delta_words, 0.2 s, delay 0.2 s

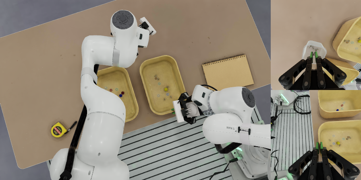R 163 1186 70, -58 81 -8, -28 -11 95, 5. L -41 1186 336, 1 100 0, 59 0 -81, 7. Camera 1251, 0 99 13, 100 0 0

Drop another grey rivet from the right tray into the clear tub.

R right 0 tipaway 0 close 5 L right 19 up 30 near 16 ccw 5 open 15
